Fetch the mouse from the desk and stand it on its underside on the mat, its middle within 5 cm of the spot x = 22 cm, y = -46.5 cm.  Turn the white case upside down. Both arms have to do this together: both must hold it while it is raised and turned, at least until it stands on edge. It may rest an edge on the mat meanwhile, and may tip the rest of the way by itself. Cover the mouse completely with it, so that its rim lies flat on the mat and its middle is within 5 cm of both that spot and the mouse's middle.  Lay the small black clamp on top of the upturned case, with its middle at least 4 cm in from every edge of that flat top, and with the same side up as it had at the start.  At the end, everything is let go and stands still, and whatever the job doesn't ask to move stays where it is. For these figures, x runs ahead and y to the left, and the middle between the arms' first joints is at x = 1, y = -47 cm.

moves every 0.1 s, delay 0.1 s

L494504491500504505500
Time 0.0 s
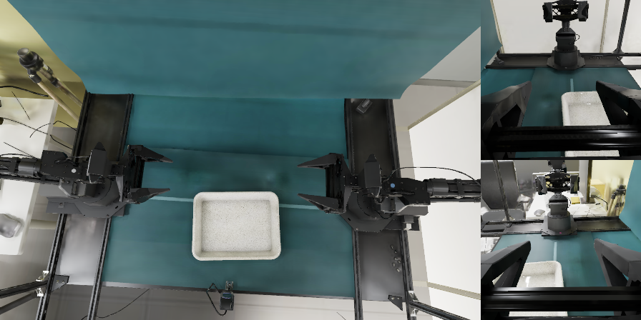C574 R537674286400496506506501600069 L453678290600500499499499400070

L488507481500507511500
L482509473502511515500
L480505468502514516500
L478504468503515516500
L477504469503515516500
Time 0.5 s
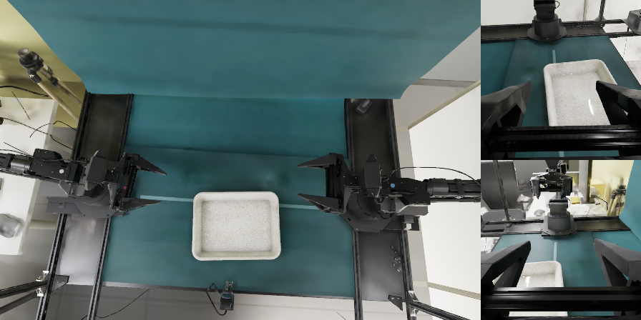C574 R537674286400496506506501600069 L445685280596524484484499401070

L475505470503514517500
L474506471504513517500
L471505472506508517500
L470506475507504517500
L477500481508503510500
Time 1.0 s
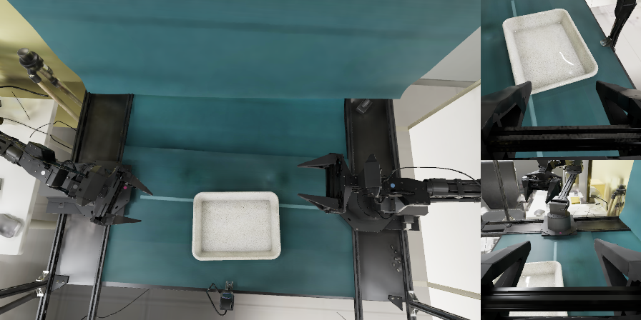C574 R537674286400496506506501600069 L432691268580553472471494405070

L477499485509503509500
L475502488508500512500
L479502489506500511500
L476503489506501511500
L472505491506499514500
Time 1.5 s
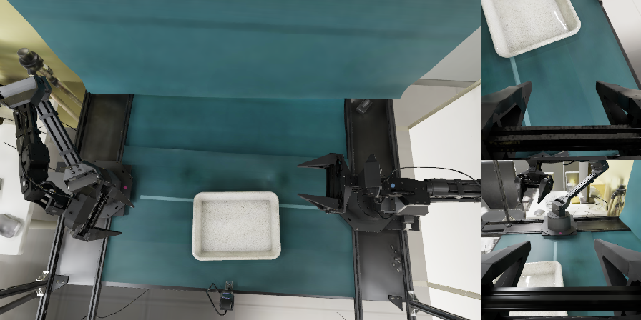C574 R537674286400496506506501600069 L421695262568570477469499405070

L475503491505501512500
L472504492505501512500
L468505494505500515500
L472504494504502512500
L471503496504501513500
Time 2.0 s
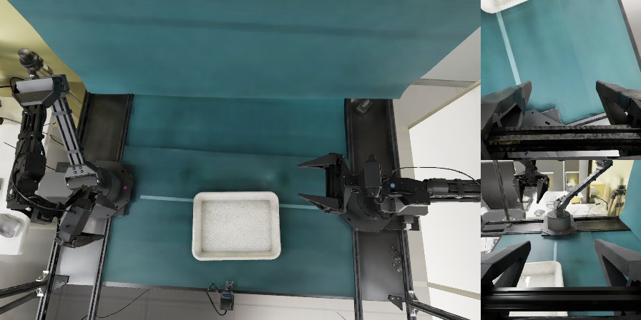C574 R537674286400496506506501600069 L407699259550585483467500405070

L466505497504500515500
L471503498504500513500
L469503498504501513500
L465503499505500515500
L471502499504501513500
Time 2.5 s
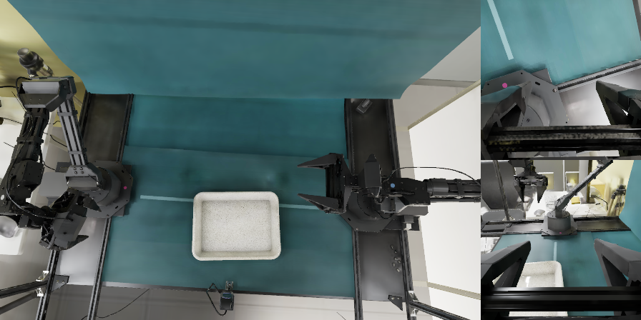C574 R537674286400496506506501600069 L392703259530595490468500405070

L469502499503501510500
L465502499502500509500
L464502499502502508500
L464502501502502505500
L462502501
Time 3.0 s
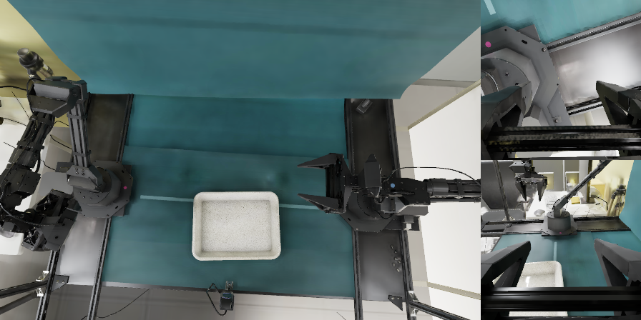C574 R537674286400496506506501600069 L378706260516599495470500405070

L459503502
L470501501500503500500
L471501501
L467501500
L459503501
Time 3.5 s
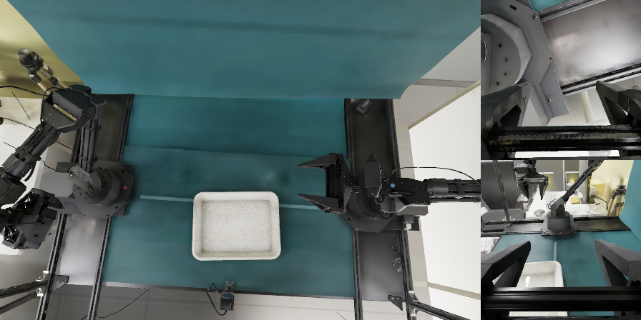C574 R537674286400497506506501600069 L363708261516599496469501405070

L470501501
L470502501
L466503500
L459504501
L469502501
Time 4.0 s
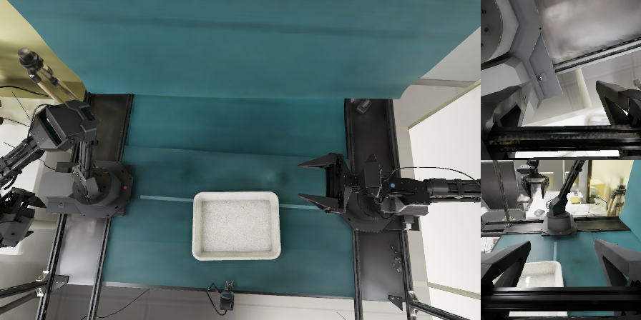C574 R537674286400497506506501600069 L348711262516599496468502405070

L470503500499502500500
L466505499
L459507500
L470505501
L470506500
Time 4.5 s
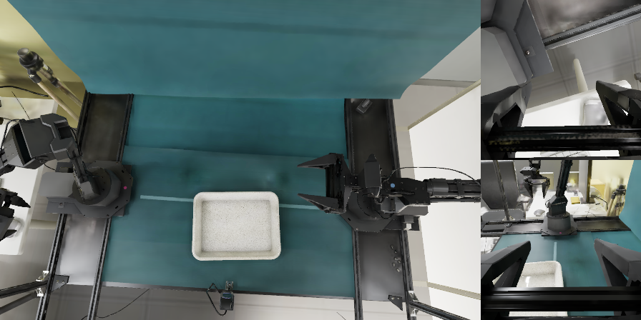C574 R537674286400497506506501600069 L334715263517598496467502406070

L467509498
L461511498
L470507499
L471509498
L468512497
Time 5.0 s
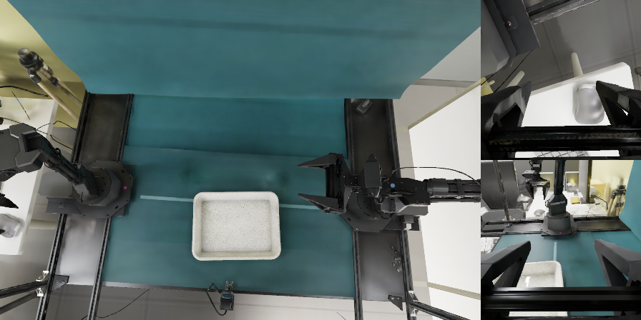C574 R537674286400497506506501600069 L321721262518598496467502406070

L464516497
L472510498
L473511498499502501500
L470514497
L467517496
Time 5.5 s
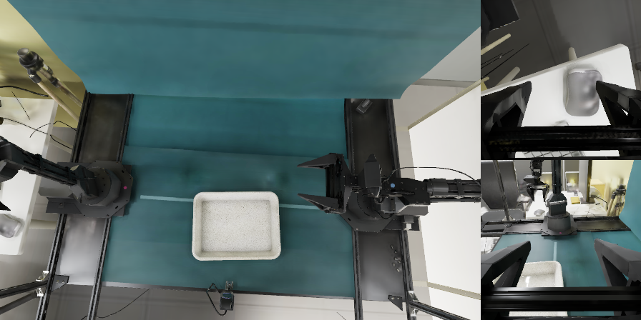C574 R537674286400497506506501600069 L308730261518598496466502406070

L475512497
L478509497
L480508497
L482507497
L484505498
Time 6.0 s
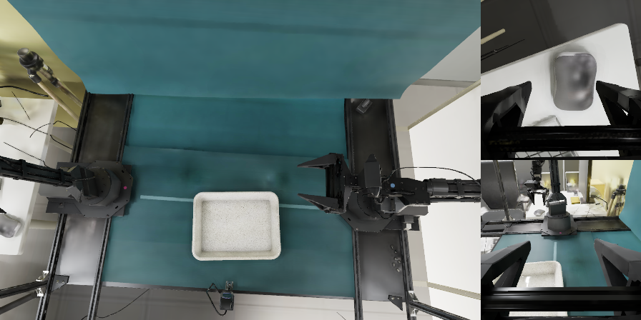C574 R537674286400497506506501600069 L299738259518598496466503406070

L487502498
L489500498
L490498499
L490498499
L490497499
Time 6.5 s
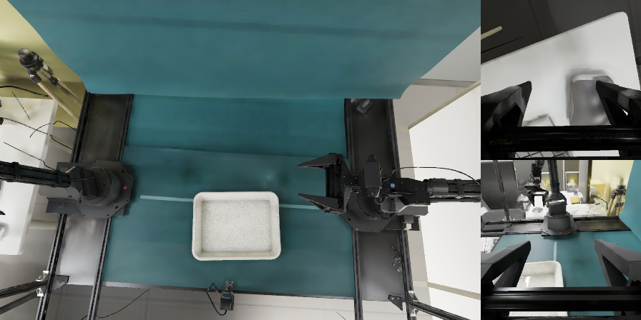C574 R537674286400497506506501600069 L296741259518598496466503406070

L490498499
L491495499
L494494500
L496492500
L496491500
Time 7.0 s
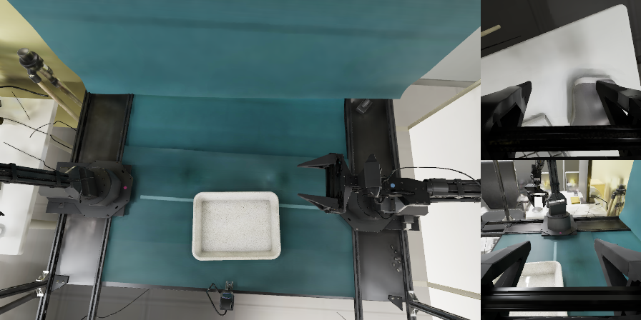C574 R537674286400497506506501600069 L294743258518598496466503406070

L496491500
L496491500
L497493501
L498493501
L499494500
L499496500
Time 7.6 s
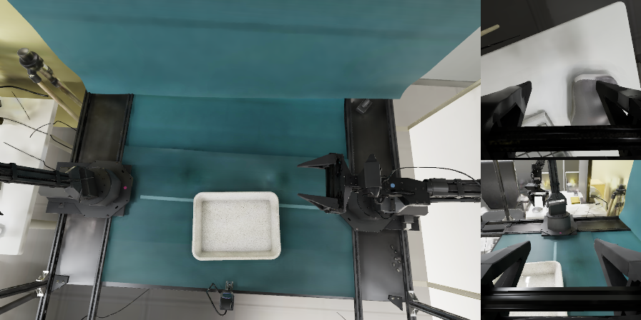C574 R537674286400497506506501600069 L293742259518598495466502406070

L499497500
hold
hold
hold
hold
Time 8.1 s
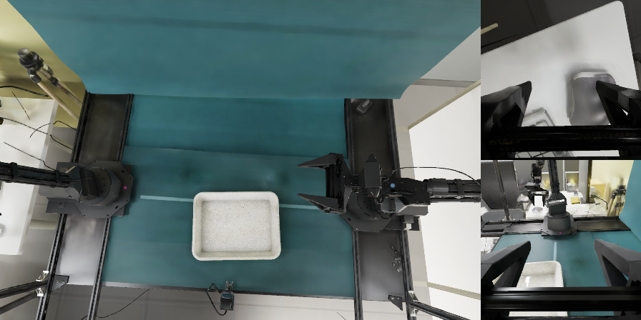C574 R537674286400497506506501600069 L293741258517598495466501406070

hold
L489502495
L480503491
L477507490
L487508494
L489508494
L489508494
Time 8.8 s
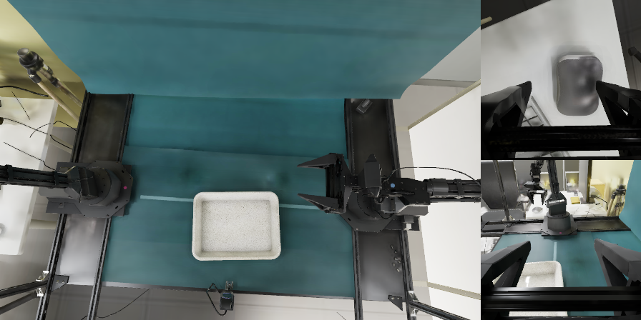C574 R537674286400497506506501600069 L285740256516599494466500406070

L489508494
L491508495
L493508495
L494508495
L494508496
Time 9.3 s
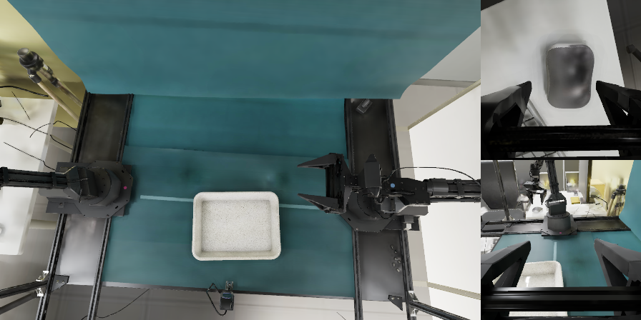C574 R537674286400497506506501600069 L281741254516599494466500406070

L494507495
L496507496
L499506497
L500506497
L502506498
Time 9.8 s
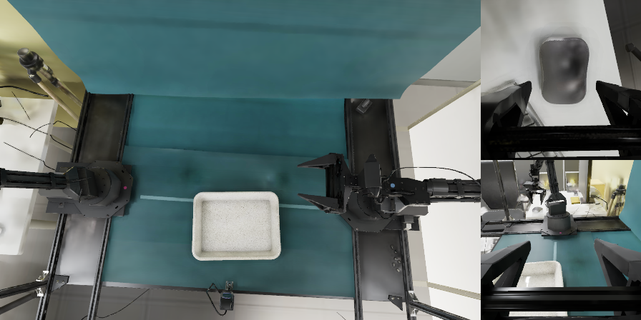C574 R537674286400497506506501600069 L278741253516599494466500406070

L502506498
L502505498
L501503498
hold
hold
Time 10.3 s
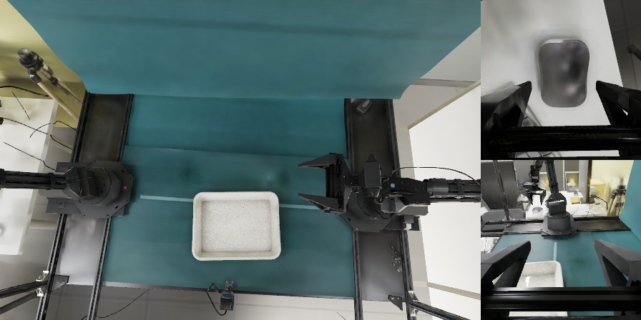C574 R537674286400497506506501600069 L279743253517598495466501406070

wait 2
L499506502500502500500
L498511504500503500500
L498511504
L499510504
L501511504
